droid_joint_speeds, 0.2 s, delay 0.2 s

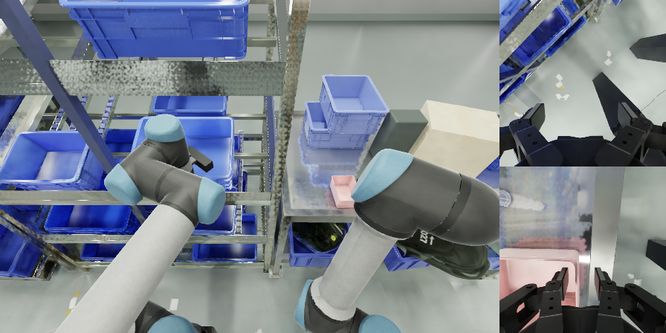R joints -212 -69 119 -144 -87 56, 522 -404 42, 9 1 -100, -100 -3 -9, 32. L joints -205 -116 116 -89 -91 17, 332 244 319, -1 0 -100, -66 -75 1, 85. Camera -74 65 946, 66 0 -75, 0 -100 0

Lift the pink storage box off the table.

[0.00, 0.00, 0.00, 0.00, 0.00, 0.00, 1.00, 0.00, 0.00, 0.00, 0.00, 0.00, 0.00, 0.00]
